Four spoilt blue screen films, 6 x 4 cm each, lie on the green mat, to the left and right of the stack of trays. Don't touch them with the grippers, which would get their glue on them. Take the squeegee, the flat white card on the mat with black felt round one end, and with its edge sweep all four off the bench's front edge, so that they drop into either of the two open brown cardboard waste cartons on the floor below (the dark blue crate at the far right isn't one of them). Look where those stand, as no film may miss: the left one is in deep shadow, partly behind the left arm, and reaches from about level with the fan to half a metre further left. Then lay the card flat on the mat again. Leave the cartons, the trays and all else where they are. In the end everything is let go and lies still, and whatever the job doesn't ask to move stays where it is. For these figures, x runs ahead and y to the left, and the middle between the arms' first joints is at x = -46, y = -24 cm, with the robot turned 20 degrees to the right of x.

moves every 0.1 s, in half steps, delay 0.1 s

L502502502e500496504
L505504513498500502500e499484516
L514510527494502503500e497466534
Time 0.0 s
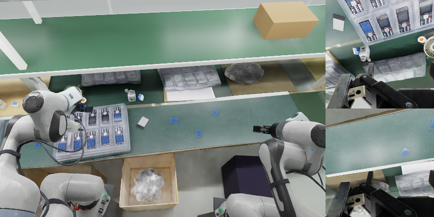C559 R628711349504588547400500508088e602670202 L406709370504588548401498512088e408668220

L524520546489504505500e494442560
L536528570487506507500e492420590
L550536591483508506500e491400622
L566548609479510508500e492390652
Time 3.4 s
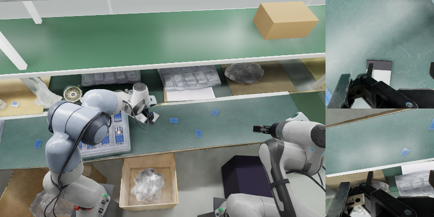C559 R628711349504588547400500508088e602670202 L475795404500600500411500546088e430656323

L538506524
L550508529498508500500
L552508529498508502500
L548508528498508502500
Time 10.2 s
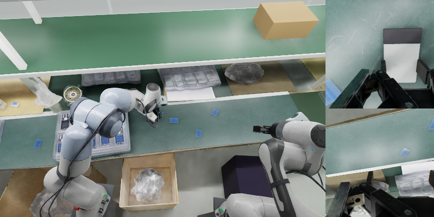C559 R628711349504588547400500508088e602670202 L492808415500600500416500554052e439671337

L495500491498498500460
L495500493498498500460
L495500493
L495500491
L495500491
L495500491
L495500493
L495500493
L495500491
L495500491
L495500493
L495500493
L495500491
L495500491
L495500491
L495500491
L495500491
L495500493
L495500493
R496500502500500502474 L495496491
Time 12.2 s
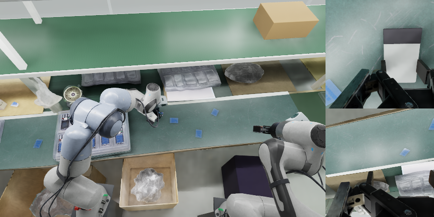C559 R628711349504588547400500508088e602670202 L492808415500600500416500554052e439671337

R490500503500500502474 L495490493
R475502506497498506474 L495476489
R459504508495498508488 L495462486498496500490
R435506512493498513500 L497438472494490499490
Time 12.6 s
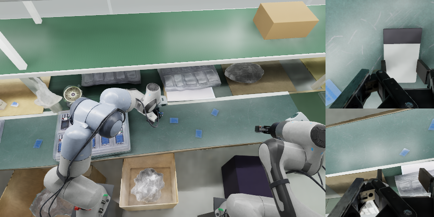C559 R628711349504588547400500508062e602670202 L492808415500600500416500554052e439671337

R418508517490498517500 L500414458492484497490
R410508518488498519500 L502394438488476495490
R410506520488498519500 L503384420487472493490
R424502517488498517500 L502396416487474493490
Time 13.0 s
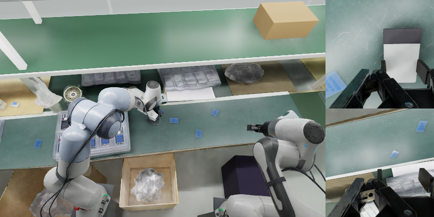C559 R617713351497589545400494505062e605668203 L492802413501600498412502548052e438668334

R426498517488498517500 L498402407485472493490
R424498517488498519500 L497408401483468492490
R426496515488500517500 L497416403483468492490
R420498517488498519500 L499412401481462490490
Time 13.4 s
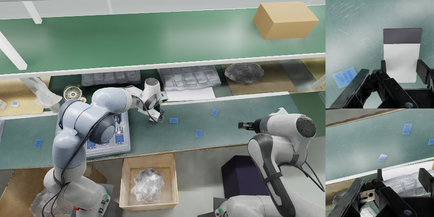C559 R607714353489590542401486503062e609665206 L494791404504600493407507535052e435660326

R412498518486498519500 L499410400479458490490
R426498515488498517500 L496422415483466490490
R420498519488498517500 L493422421483462490490
R414500522486498519500 L495422425481458488490
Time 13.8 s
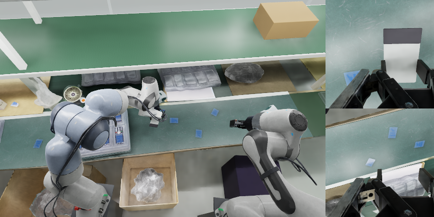C559 R596715355481591538402479502062e611661210 L495782395510599486402512517052e433655319

R430498520489500515500 L494436437483466490490
R422498523488500517500 L493436445483464490490
R413498524490500519500 L495436449481460488490
R430496522493500515500 L496446455483468490490
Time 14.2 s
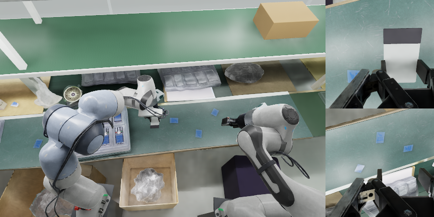C559 R587716356475591533404473502062e613658215 L495776390516597482401516501052e430651315

R423498525492500517500 L496444457483464490490
R415498528490498519500 L498442460481460488490
R429496526493500515500 L500448462483468488490
R421498527491500515500 L496444461483464488490
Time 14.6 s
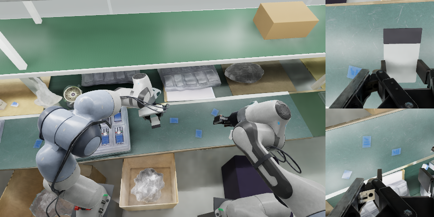C559 R575717358467590529406465501062e615654221 L495771387524594478404520479052e428650312

R413498530490500517500 L498440462481460488490
R427496525493500515500 L497446464483468490490
R421498527492500517500 L496442461483464488490
R413498528490500519500 L498440462481460488490
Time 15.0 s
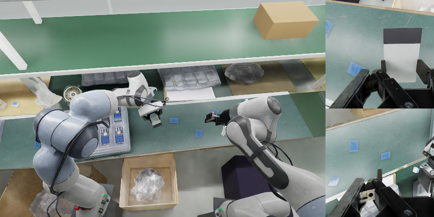C559 R565718360460588525409459501062e616650227 L496767386532592476410521462052e426648309

R427496525493500515500 L495446463485468489490
R421498527491500515500 L494442461483464488490
R413498530490500517500 L496438459481460488490
R427496525493500515500 L498446462483468488490
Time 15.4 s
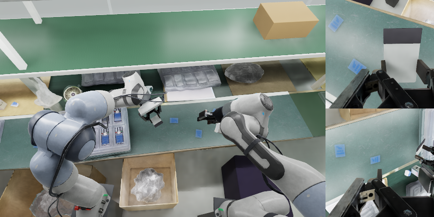C559 R557719362455587521412453501062e617648233 L496764385538589475417521448052e425647307

R419498527492500517500 L498442462483466488490
R411500528490498519500 L498440462481460486490
R427498525493498515500 L497446466485468489490
R421498529493498515500 L495444463483464488490
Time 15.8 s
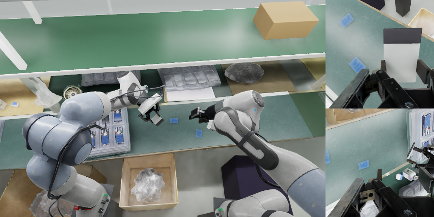C559 R545719364447583517416446503062e616645241 L497759383547585476431519430052e423645303

R415498532492496517500 L498440462481460488490
R429496528495498516500 L497446464485468489490
R421500529495496516500 L498442462485464489490
R415500532494496518500 L498438462483460486490
